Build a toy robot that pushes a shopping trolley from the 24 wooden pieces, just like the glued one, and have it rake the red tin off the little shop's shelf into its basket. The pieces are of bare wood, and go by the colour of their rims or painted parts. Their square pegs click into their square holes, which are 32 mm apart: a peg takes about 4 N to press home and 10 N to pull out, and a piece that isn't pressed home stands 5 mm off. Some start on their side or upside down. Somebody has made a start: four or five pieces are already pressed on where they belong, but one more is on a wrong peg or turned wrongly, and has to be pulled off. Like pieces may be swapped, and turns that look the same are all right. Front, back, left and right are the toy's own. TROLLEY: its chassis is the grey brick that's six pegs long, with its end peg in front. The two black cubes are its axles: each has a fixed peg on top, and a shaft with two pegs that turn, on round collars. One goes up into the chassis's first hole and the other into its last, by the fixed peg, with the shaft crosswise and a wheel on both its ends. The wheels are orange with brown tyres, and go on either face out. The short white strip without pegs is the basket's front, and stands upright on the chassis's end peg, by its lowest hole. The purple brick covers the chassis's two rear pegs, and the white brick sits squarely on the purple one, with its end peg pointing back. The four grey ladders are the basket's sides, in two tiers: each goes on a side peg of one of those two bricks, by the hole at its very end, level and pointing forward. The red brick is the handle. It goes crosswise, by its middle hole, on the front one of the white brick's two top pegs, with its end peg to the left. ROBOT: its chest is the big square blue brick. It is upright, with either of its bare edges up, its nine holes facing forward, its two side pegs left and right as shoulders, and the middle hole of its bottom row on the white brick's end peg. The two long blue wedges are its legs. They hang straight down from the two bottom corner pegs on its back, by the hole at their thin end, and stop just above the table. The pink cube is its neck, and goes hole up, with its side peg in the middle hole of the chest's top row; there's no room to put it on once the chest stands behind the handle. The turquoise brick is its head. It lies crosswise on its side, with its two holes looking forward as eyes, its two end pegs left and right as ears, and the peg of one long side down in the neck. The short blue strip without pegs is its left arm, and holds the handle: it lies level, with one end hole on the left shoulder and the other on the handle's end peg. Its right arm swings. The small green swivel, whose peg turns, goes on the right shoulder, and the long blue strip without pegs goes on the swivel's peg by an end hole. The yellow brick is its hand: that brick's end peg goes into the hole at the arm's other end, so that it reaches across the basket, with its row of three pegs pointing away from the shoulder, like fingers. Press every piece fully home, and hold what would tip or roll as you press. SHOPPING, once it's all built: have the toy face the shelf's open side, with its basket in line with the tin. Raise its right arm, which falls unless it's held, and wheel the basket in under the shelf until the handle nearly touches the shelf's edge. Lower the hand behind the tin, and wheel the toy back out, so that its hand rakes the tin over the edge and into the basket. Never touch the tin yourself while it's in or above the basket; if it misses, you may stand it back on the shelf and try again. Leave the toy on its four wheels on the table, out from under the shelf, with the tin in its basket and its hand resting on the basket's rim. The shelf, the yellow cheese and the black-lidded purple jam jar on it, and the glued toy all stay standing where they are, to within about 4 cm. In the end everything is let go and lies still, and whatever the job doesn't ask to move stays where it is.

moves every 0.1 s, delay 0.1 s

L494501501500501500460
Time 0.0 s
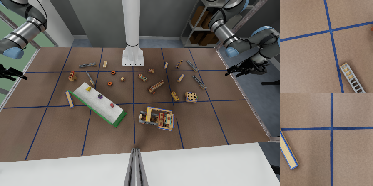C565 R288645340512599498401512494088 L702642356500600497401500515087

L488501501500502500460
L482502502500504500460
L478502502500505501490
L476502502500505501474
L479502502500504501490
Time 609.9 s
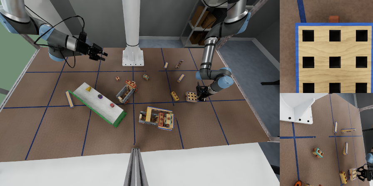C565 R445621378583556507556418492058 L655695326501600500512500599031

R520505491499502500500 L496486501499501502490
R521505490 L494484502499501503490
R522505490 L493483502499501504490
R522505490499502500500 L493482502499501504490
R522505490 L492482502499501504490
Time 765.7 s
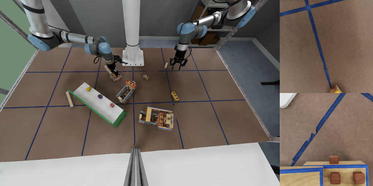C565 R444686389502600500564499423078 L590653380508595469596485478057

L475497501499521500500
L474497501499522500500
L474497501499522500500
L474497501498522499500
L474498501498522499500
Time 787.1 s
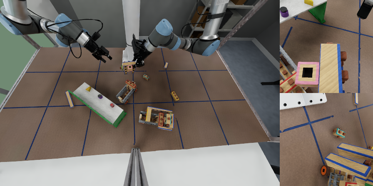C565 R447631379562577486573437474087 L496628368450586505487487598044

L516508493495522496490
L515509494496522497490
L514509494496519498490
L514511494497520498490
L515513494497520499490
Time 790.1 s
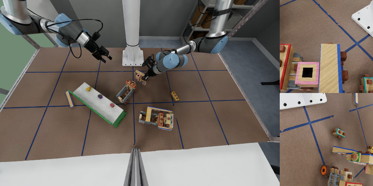C565 R447631379562577486573437474087 L517653359460588527555499583044

L506506497
L505505498
L505505498
L505504498
L504504498
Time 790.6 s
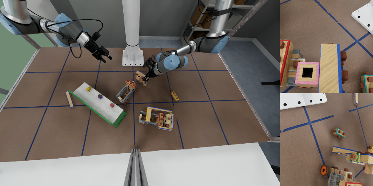C565 R447631379562577486573437474087 L518655358460588527555499583044

L504504499
L504503499
L504503499
L504503499
L504503499
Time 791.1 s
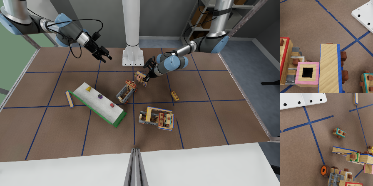C565 R447631379562577486573437474087 L519656358460588527555499583044

L504503498
L504503498
L504503498
L504503499
L503503499
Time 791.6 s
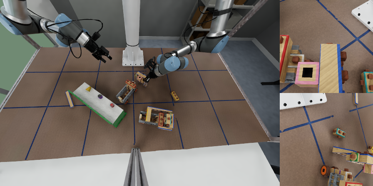C565 R447631379562577486573437474087 L520657357460588527555499583044

L502502499
L502501500
hold
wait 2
R503504497502504499460
R507508494505509498460
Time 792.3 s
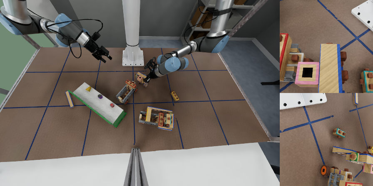C565 R447631379562577486573437474087 L520657357460588527555499583044

R510511491507513498460
R510510492506512498490
R511511491508515498466
R512512491509517497480
R510511492509516497495
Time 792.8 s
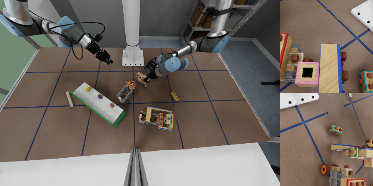C565 R450634376562577483567438460048 L520657357460587528555499583044

R511513491511519497500
R512513490512522497500
R510510492510518497500
R510511491511520497500
R510512491512521497500
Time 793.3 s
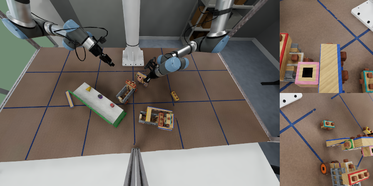C565 R453637373560577480555441441047 L520657357460587528555499583044

R511513490513524497500
R512514490515526496500
R512514490515528496500
R512514490516529496500
R512514490516529496500
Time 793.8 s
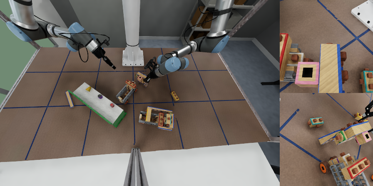C565 R457642370557578475532451419047 L520657357460587528555499583044

R512514490516529496500
R512514490516529496500
R512514490516529496500
R512515490516529496500
R513515490516529496500
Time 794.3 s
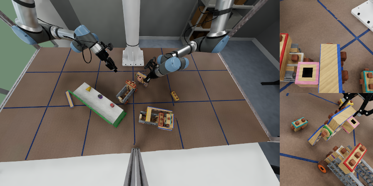C565 R460645368553580472507463407047 L520657357460587528555499583044

R513515489516529496500
R513515489516528496500
R510511492512522497500
R509511492511520497500
R509510493510518497500
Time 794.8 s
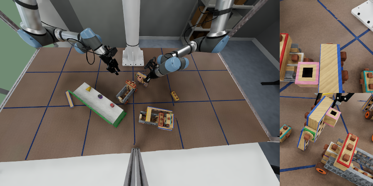C565 R464649365548583471480478405047 L520657357460588527555499583044

R509510493510518497500
R507508494508514498500
R507508495507513498500
R506507495506512499500
R506507494506511499500
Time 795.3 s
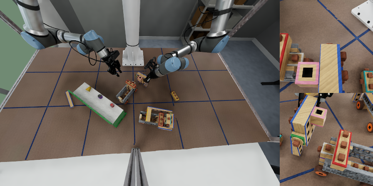C565 R466652363546584471464487408047 L520657357460588527555499583044

R506507495506511499500
R506507495506510499500
R505506496505508499500
R504505496504507499500
R504504495503506499500
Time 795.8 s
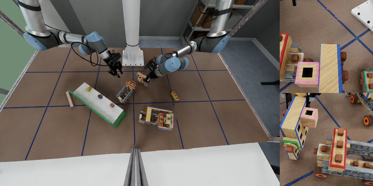C565 R468654362544585471455493411047 L520657357460588527555499583044

R503504495503506499500
R503504495502505499500
R503504496502505499500
R503503496502504499500
R503503496502504499500
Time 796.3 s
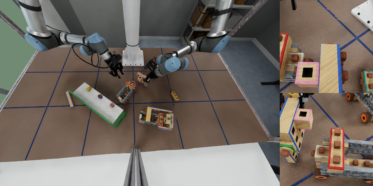C565 R469655361543586471450496413047 L520657357460588527555499583044

R503502497502504499500
R502502497502503500500
R502502497502503500500
R502502497502503500500
R502502497502503500500
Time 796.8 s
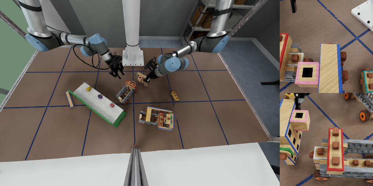C565 R470656360542586472447498415047 L520657357460588527555499583044

R502502496501503499500
R502503496501503499500
R502503496501504499500
R502502497501503499500
R502501497
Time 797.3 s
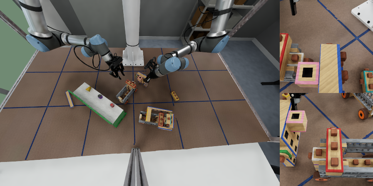C565 R470657359542586472445500417047 L520657357460588527555499583044

R501500498
hold
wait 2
R505501496
R509503493
R513505491
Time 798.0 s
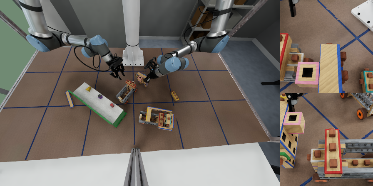C565 R471658359542586472443500418047 L520657357460588527555499583044

R515505490
R513505491
R512506492
R510508493
R509509494500500501500
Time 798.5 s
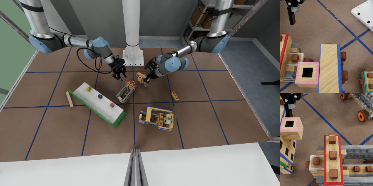C565 R475659356542586471443500418047 L520657357460588527555499583044

R508509495
R507509495
R507508496
R505507497
R505506497
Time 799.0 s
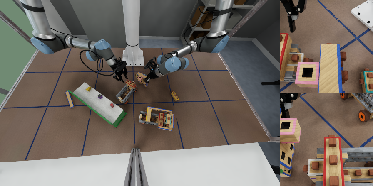C565 R477662354541587472443500418047 L520657357460588527555499583044

R504506498
R504506498
R503506499
R503506499
R503506500
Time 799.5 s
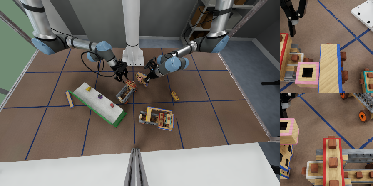C565 R478663353541587471443500418047 L520657357460588527555499583044

R503506500
R503505500
R502505500
R502504501
R502504501
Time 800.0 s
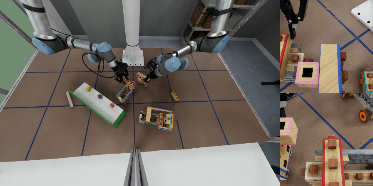C565 R479665353541587471443500418047 L520657357460588527555499583044

R502504501
R502504501
R503505501
R503505500
R503505500
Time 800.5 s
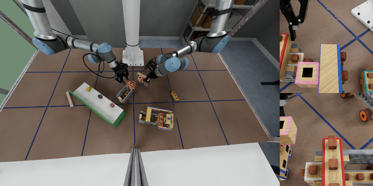C565 R479666352541587471443500418047 L520657357460588527555499583044

R502504500
R502503501
R501502501
R501502502500500500460
R501501502500500500460
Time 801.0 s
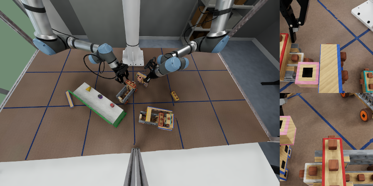C565 R480667352541587471443500418047 L520657357460588527555499583044

R501501501500500500460
hold
R500500500500500500461
R500500500500500500468
R499500500500500500468
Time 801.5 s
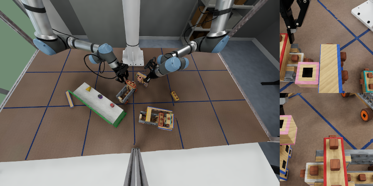C565 R480667352541586471443500418032 L520657357460588527555499583044

R499500500500500500468
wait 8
L495501503
L490502506500500501490
L485503508
L483503509
L483504509500500501490
L484503508501500501490
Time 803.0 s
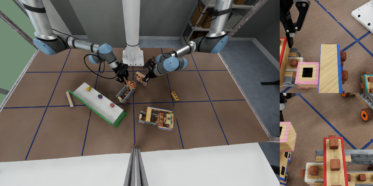C565 R480667353541586471443500418032 L517658359459587528555499583044

L484503506
L485503505501500502490
L486502504
L487502503
L488502503
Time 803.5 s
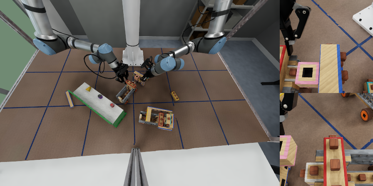C565 R480667353541586471443500418032 L513659361458586529555499583044

L490502502
L491501500
L492501498
L493501496
L494501495
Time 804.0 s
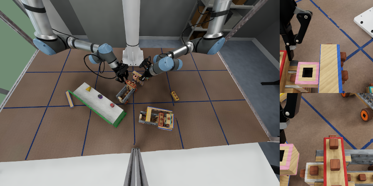C565 R480667353541586471443500418032 L510659362458586529555499583044

L495501495
L496500495
L496500496
L496500496
L497500496500500501490
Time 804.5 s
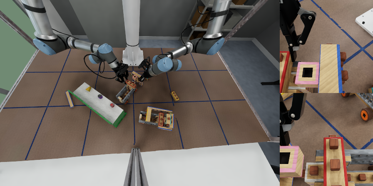C565 R480667353541587471443500418032 L509659361458586529555499583044

L497500496
L497499495
L497499496
L497499495
L498499495
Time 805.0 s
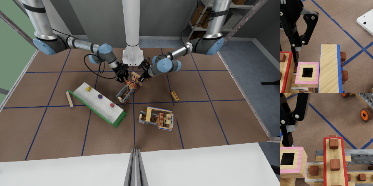C565 R480667353541587471443500418032 L508659360457586529556499583044

L498499495
L498499495
L498499496
L499498497
L499498498
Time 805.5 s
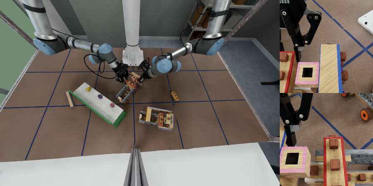C565 R480667353541587471443500418032 L507659359457586529555499583044

L499498499
L500499499
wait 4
L499500500
L498500500
L498500499
L497500498
L498501498
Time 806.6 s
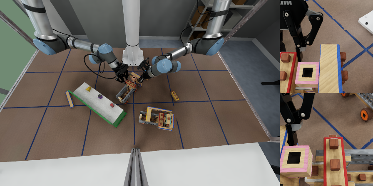C565 R480667353541587471443500418032 L507659358457585529555500583044

L498501498
L498500497
L498500497
L498500497
L498500497
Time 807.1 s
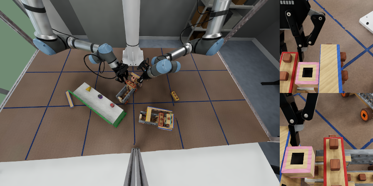C565 R480667353541586471443500418032 L506659357457586529555500583044

L498500498
L498500498
hold
hold
hold
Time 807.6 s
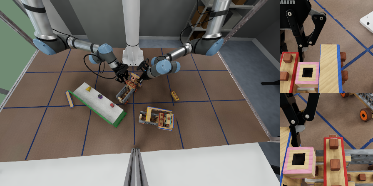C565 R479667352541586471443500418032 L506659357457585529555499583044

hold
R501500502
R501500502
R501500502 L500499500
R501500502 L501499501
R501500502 L501499501
R501500502 L502499502
R501500502 L502499503
L502500503
L502500503
L502500503
L502500503
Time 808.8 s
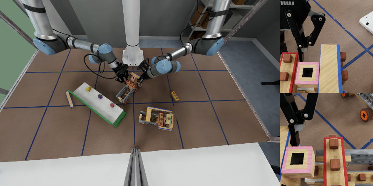C565 R480667353541586471443500418032 L506659358457585529556499583044

L502501502
L501501502
L501501502
hold
hold
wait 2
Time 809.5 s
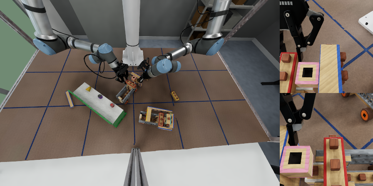C565 R480667353541586471443500418032 L507659358457585529556500583044

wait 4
L499500500
L499500499
L498500499
L498500498
L498500497
L498500497
L498500497
L498499497
L498499496
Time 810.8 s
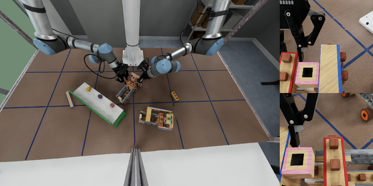C565 R480667353541586471443500418032 L506659358457586529555499583044

L498499497
L499499497
L499499498
L499499498
L500498498
L500498498
L500498499
L500498499
hold
L501498500
hold
L501498501
L502499502
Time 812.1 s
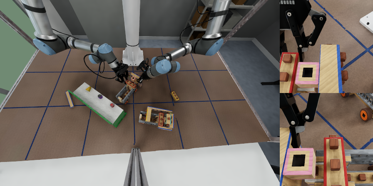C565 R480667352541587471443500418032 L506659357457586529555499583044

L502499502
L503500503
L503500503
L502501503
L502501502
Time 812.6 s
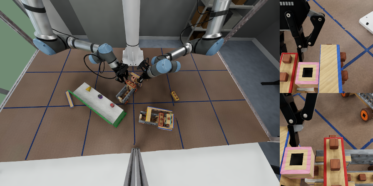C565 R480667353541586471443500418032 L506659358457585529556500583044

L501501502
L501501502
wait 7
L500499499501500501490
L500499498
L500499498
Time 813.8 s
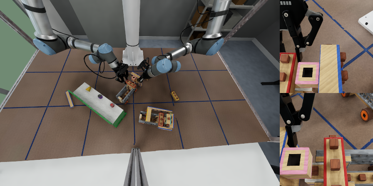C565 R480667353541586471443500418032 L506659359457585529556500583044

L500499497
L499499496
L498499496
L498499496
L498499496
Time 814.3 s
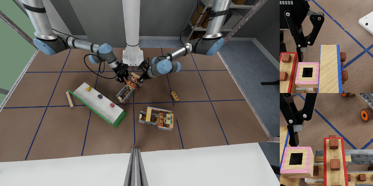C565 R480667353541586471443500418032 L506659358456585530555499583044

L498499496
L498499496
L498499497
L499498498
L499498498
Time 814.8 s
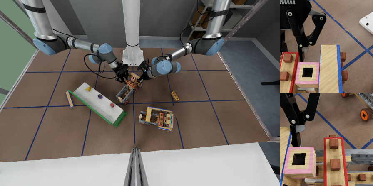C565 R480667352541586471443500418032 L506659357456585530555499583044

L499498498
L499498498
L499498498
L500498498
L500498498
L500498499
L501498500
L501498500
L501498501
L502498502
L502499502
L503500502
L503500502
L502500502
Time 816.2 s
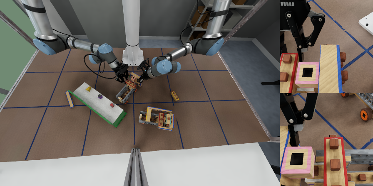C565 R480667352541586471443500418032 L506659358456585530556499583044

L502500501
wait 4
L500501500
L499501500
L499502501
L498502501
L498502501
hold
L499501499
L498500498
L498500497
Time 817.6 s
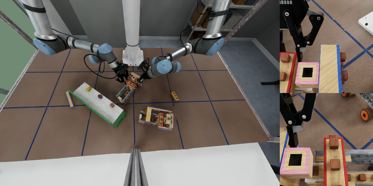C565 R480667353541586471443500418032 L507660358456585530555499583044

L497500497
L498500497
L498499497
L498499497
L498499496
